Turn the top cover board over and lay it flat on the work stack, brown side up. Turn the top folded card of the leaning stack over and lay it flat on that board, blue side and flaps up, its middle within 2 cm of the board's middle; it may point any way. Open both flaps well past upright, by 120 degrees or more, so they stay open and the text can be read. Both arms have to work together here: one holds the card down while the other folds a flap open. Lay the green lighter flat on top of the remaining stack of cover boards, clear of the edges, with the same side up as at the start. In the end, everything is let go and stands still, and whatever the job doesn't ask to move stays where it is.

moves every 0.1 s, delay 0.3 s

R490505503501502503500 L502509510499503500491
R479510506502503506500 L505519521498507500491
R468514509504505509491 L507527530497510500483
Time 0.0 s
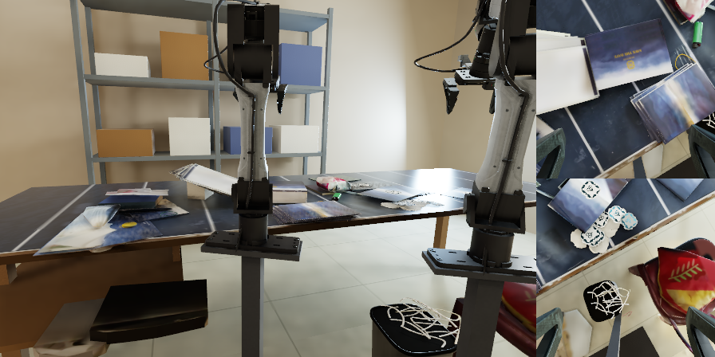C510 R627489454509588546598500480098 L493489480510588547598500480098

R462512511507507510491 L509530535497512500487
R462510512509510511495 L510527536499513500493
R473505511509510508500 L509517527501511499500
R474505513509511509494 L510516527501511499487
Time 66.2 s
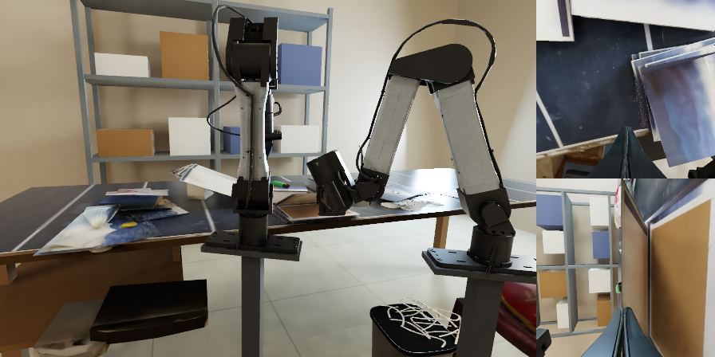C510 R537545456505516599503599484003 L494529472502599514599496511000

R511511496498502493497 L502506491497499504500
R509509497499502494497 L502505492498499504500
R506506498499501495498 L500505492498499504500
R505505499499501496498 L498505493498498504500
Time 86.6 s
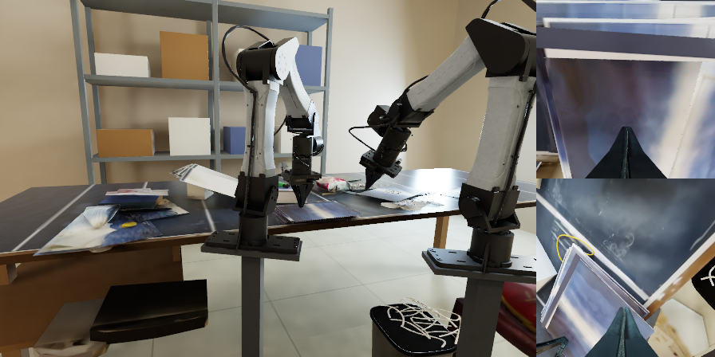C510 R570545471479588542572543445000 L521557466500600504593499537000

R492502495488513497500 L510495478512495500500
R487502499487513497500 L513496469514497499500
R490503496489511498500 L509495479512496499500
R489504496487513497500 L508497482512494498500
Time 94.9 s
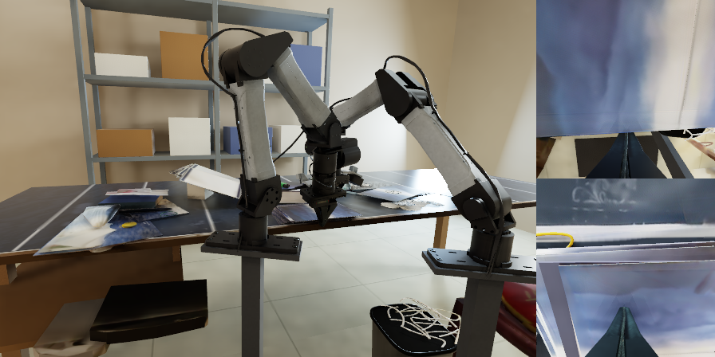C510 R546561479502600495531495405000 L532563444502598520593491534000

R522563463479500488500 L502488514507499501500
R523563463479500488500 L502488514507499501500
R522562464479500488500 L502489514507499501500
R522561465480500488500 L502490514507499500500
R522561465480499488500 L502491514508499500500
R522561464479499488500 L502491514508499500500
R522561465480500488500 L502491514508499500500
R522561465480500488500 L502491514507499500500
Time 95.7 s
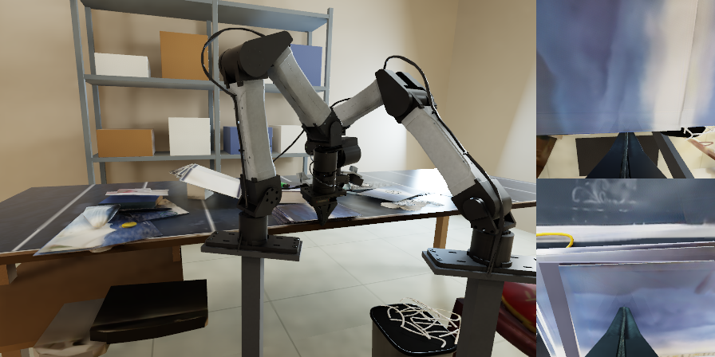C510 R546561479502600495531495405000 L532563444501598520594492534000

R522561464480499488500 L502492514507499500500
R522561465480500488500 L502494513507499500500
R522561465480500488500 L502494513507499500500
R522561464480500488500 L502494513507499500500
R522561464480499488500 L502495513507499500500
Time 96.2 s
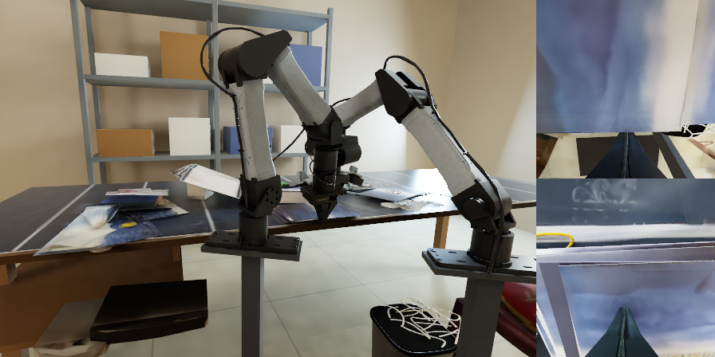C510 R546561479502600495531495405000 L532562444501598519594492534000

R522561464480500488500 L502495513507499500500
R500500500500500500500 L500500500500500500500
hold
R501502498
R502504497
R502504497 L502501497
R502504497 L502501497
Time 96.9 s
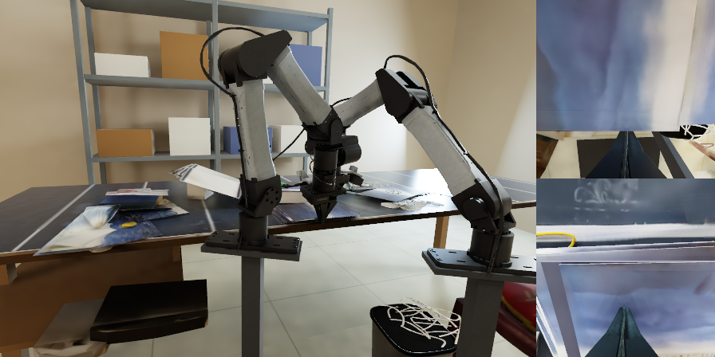C510 R546561479501600496531495405000 L532562445500598521594493534000

R502504497 L502501497
R504511493496500498500 L502501497
R506517489494500497500 L502501497
R508523485491500495500 L502501497
R510529481489500494500 L502501497
R512535477487500493500 L501501497
R514541473485500492500 L499501496
R517548469483500491500 L498501496
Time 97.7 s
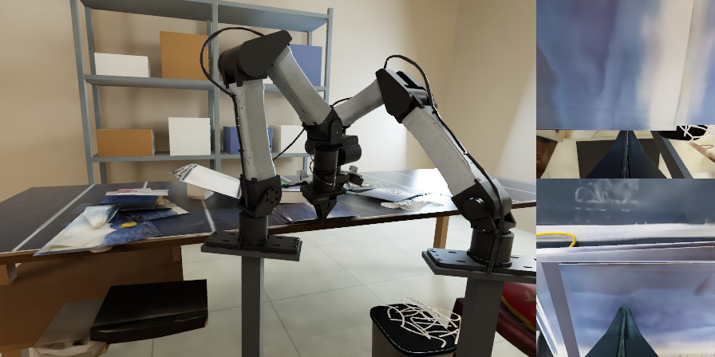C510 R546561479501600496531495405000 L532562446501598522594492534000

R519554465481500489500 L497501496
R519553465481500489500 L497498500500500501500
R518552466481500490500 L497495504502501500500
R519552467481500490500 L497492507504501500500
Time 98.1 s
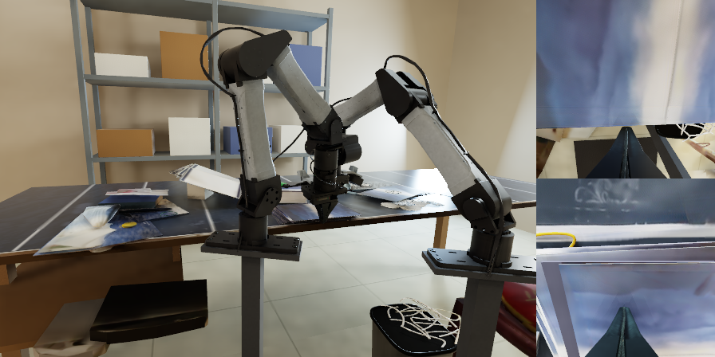C510 R546561479501600496531496405000 L533562446502598521594491534000

R519552466481500490500 L497490509505502501500
R519552465481500489500 L495486506507504504500
R518552465481500490500 L491482505508505507500
R518552466481500490500 L490486503507504508500
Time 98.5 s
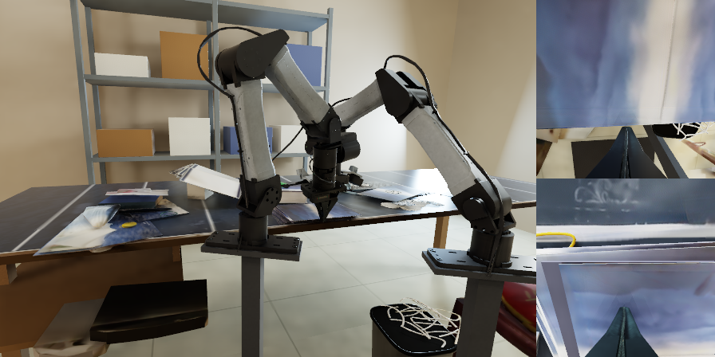C510 R546561479501600496531496405000 L533560447504597523593488534000

R519552466481500490500 L488487501506505511500
R518551467481500490500 L486490499505505514500
R518552466481500490500 L486490498505505515500
R518552466481500490500 L487493499505504514500
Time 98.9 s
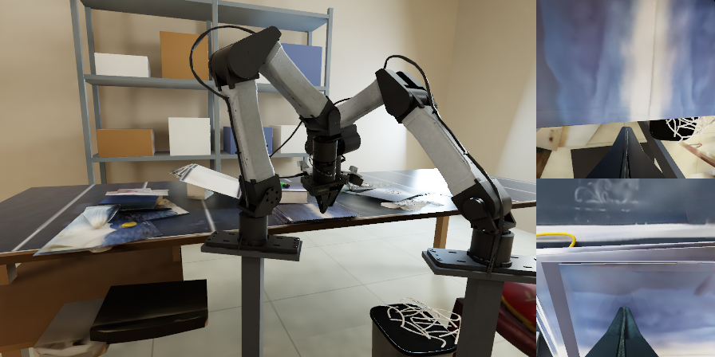C510 R546561479501600496531496405000 L533555448504596528594487531000

R519552465481500489500 L486495499505503512500
R518552466481500490500 L485496499506503510500
R518552465481500490500 L485495500507503508500
R519552466481500490500 L486493500507503507500
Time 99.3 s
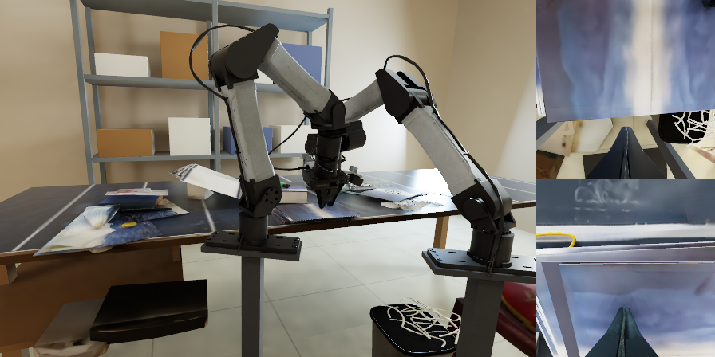C510 R546561479501600496531496405000 L532551447497595532596494526000

R518552466481500490500 L486495500506502506500
R518551467481500490500 L487499499504502507500
R518552466481500490500 L488502499503501507500
R519552465481500489500 L489503499503501506500
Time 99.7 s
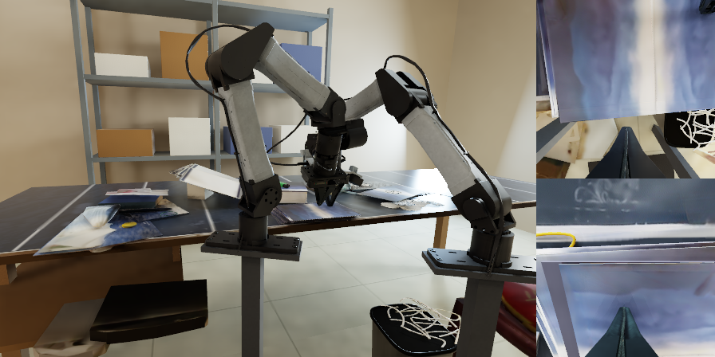C510 R546561479501600496531496405000 L530549447496593536597495524000

R518552465481500489500 L490503499502501506500
R519552466481500490500 L491504499502501506500
R519552466481500490500 L492503499502501505500
R519552466481500489500 L494503499501500503500
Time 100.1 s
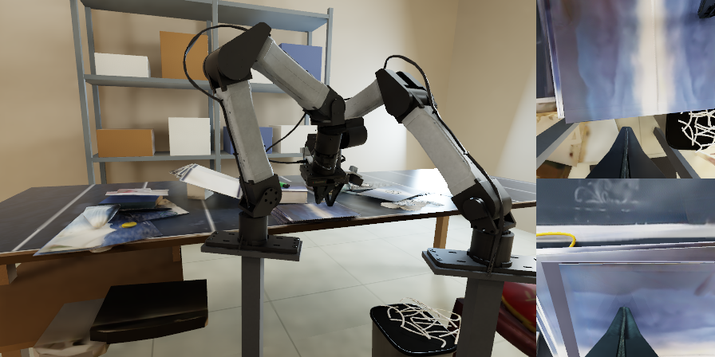C510 R546561479501600496531496405000 L529548447495593537597496524000

R518552466481500490500 L496502500
R519552466481500490500
R519552466481500489500
R518552465481500490500
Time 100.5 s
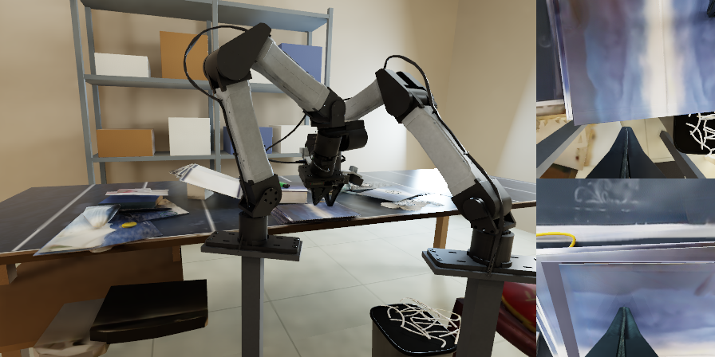C510 R546561479501600496531496405000 L527549447491592539597500523000

R519552465481500490500 L505504497497498496500
R519552466481500489500 L510509494493496493500
R518551467482500490500 L517513490490493489500
R518551466481500490500 L523517487486492485500
R519552466481500490500 L522521488488492486500
R518551467481500490500 L520524490490494487500
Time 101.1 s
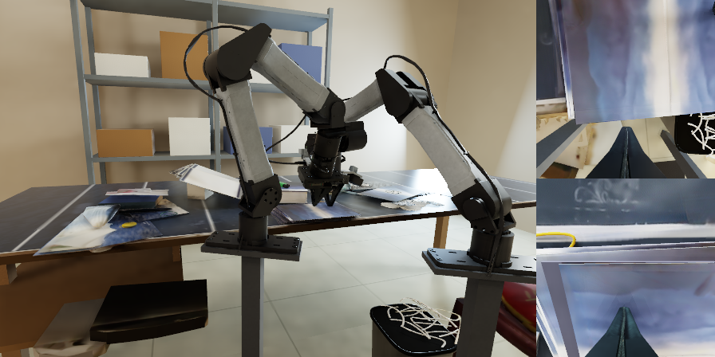C510 R546561479501600496531496405000 L528550446492593536597499525000

R518552466481500490500 L516526492493496491500
R518552465481500490500 L514525495495497492500
R519552465481500489500 L513518499497498493500
R518552466481500490500 L513512502497499493500
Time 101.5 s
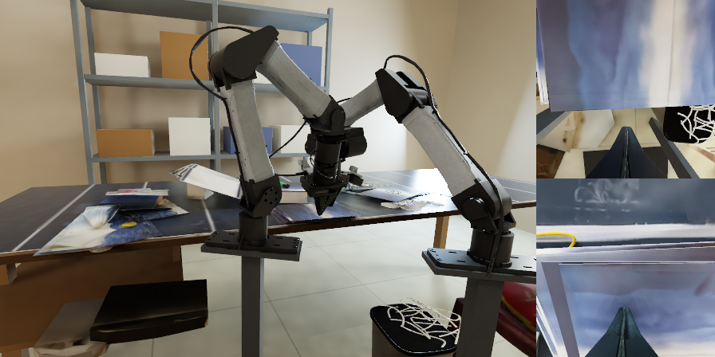C510 R546561479501600496531496405000 L530556443497596529595494530000

R518551467481500490500 L512506505498499494500
R519552466481500490500 L509504506498500495500
R519552465481500489500 L506503506498500496500
R519552465481500489500 L505502506497501496500
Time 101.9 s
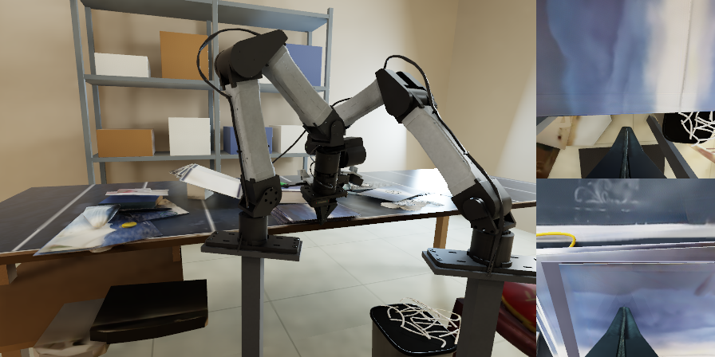C510 R546561479501600496531496405000 L532562443499596527594492533000

R518551466481500490500 L505502506497502497500
R519552466481500490500 L505502506497502497500
R519552466481500490500 L505502507498502498500
R519552466481500489500 L504501510
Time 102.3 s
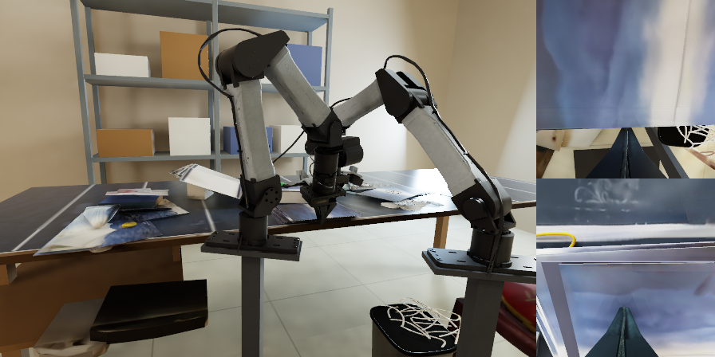C510 R546561479501600496531495405000 L531562445500596527594491534000

R518551466481500490500 L503501513
R518552466481500490500 L503499516
R519552465481500489500 L503499516
R519552465481500489500 L503499516504499499500
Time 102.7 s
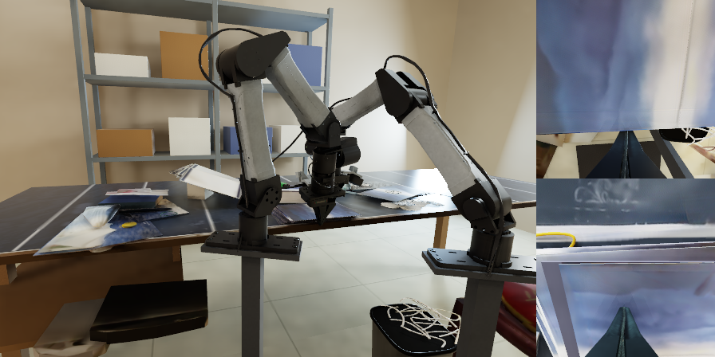C510 R546561479501600496531495405000 L531563445501597523594491533000

R519552466481500490500 L503498516505499499500
R519552466481500490500 L503498516505498499500
R519552466481500490500 L503498516505498499500
R518551466481500490500 L503498516505498499500
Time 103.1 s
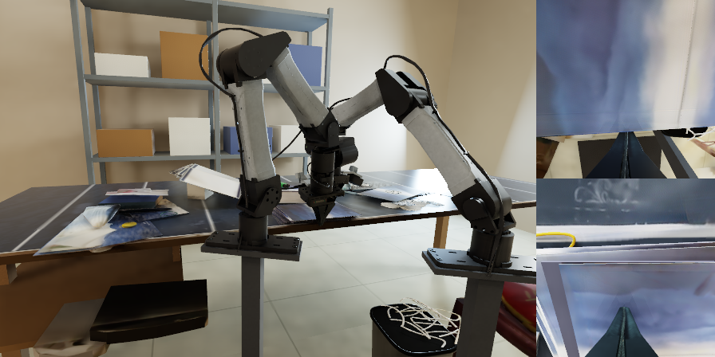C510 R546561479501600496531495405000 L531563445502598520595491531000

R518551466481500490500 L503498516505498499500
R518551466481500490500 L503498516505498499500
R518552465481500490500 L503498516505498499500
R519552465481500489500 L503495516506497498500
R518552466481500490500 L503492517507497496500
R518551467481500490500 L502488517509497494500
R519552466481500490500 L502484518510497493500
R519552465481500489500 L501481518512496491500
R518552465481500489500 L500480517512496491500
R518552466481500490500 L498480517513496490500
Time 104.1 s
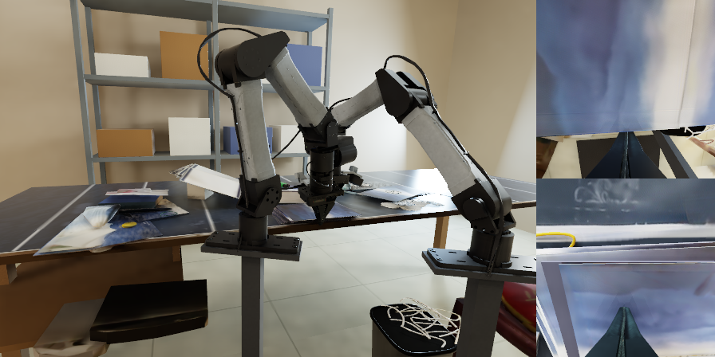C510 R546561479501600496531495405000 L531562445505598521594489531000

R519552466481500489500 L497480517513496490500
R520552466481500489500 L496481516513495490500
R519552466481500489500 L495482516513495491500
R520552466481500489500 L494482516513495491500
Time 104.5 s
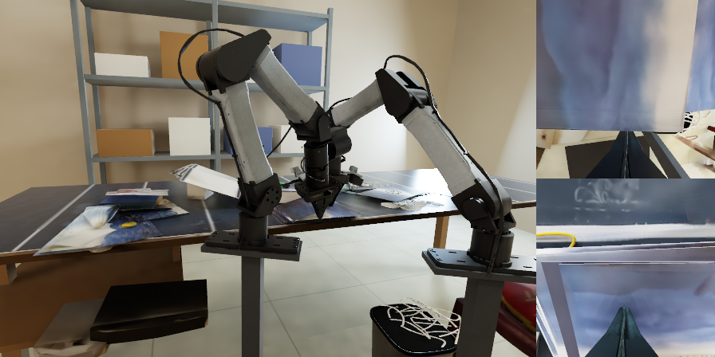C510 R546561479501600496531496405000 L530557445514595527592477531000

R519552466481500489500 L493482515513494490500
R519552466481500489500 L492483515514494490500
R519552466481500489500 L491484515514494490500
R520552466481500489500 L494488515511494494500
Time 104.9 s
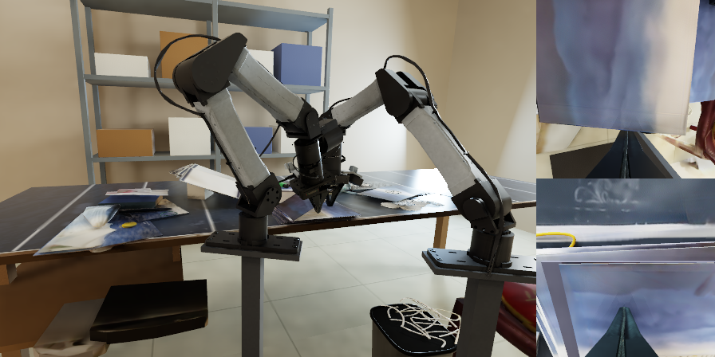C510 R546561479501600496531496405000 L529554445522592533589467531000

R520552466481500489500 L496491516509495497500
R520552466481500489500 L499492516508495499500
R520552465481500489500 L500492516507496499500
R519552466481500489500 L499492516507496499500
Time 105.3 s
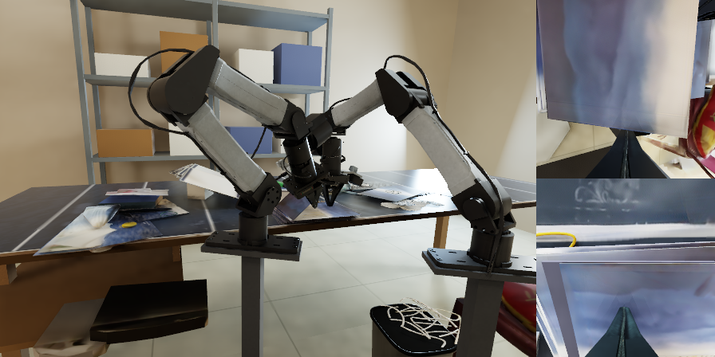C510 R546561480501600496531496405000 L527551444530586540585456530000

R519552466481500489500 L500492516507496499500
R520552466481500489500 L500493515507496499500
R520552465481500489500 L500493515507496499500
R520552465481500489500 L500493515507496499500
R520552465481500489500 L501493514507496499500
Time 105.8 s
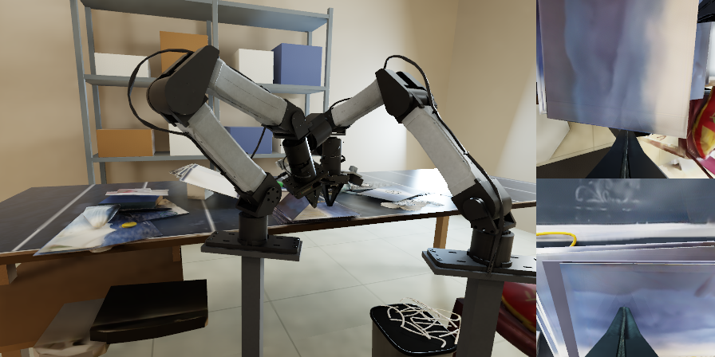C510 R546561480501600496531496405000 L526551445530586541585456530000

R520551466481500489500 L501493514507497499500
R520551467481500489500 L501493514507497499500
R520551466481500489500 L500489513509497496500
R520552465481500489500 L500485513511496493500
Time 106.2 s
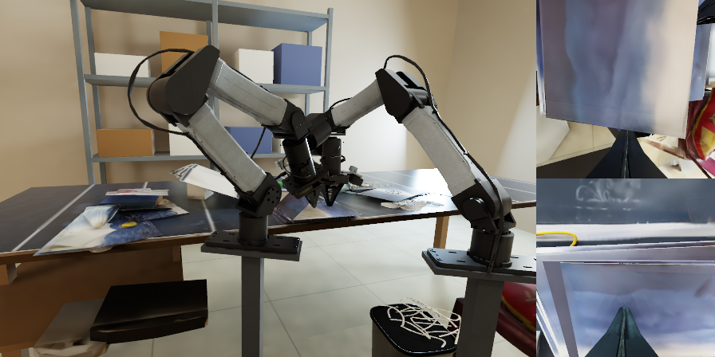C510 R546561480501600496531496405000 L526551445530586541585456530000

R520552465481500489500 L499482513513496491500
R520552465481500489500 L499479513514496490500
R520551466481500489500 L500478513514496489500
R520551466481500489500 L502476513514496488500
R520551466481500489500 L504479513513498495500
R520552465481500489500 L506481513511500502500
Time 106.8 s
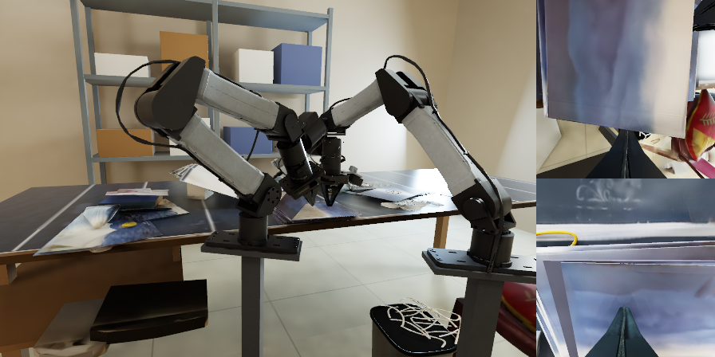C510 R546561480501600496531496405000 L525549445534582547581449529000

R520552464481500489500 L507483512511501509500
R520552465481500489500 L506484512511501513500
R520551465481500489500 L505483512511501515500
R520551466481500489500 L504483512511501515500
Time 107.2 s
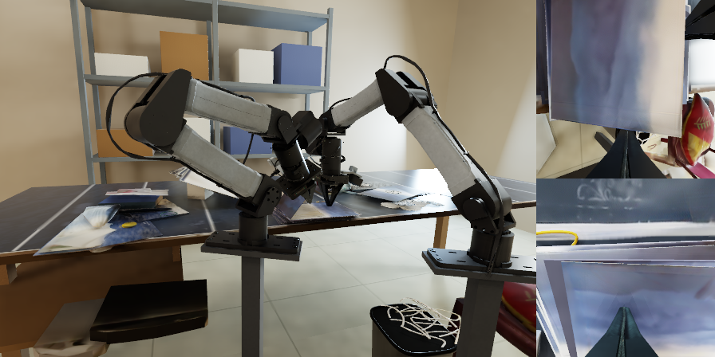C510 R546561480500600496531496405000 L523548445534579552581448526000

R520551465481500489500 L504483511511501514500
R520551465481500489500 L503483511511501514500
R520551465481500489500 L503483510511501515500
R520551466481500489500 L503484510511501516500
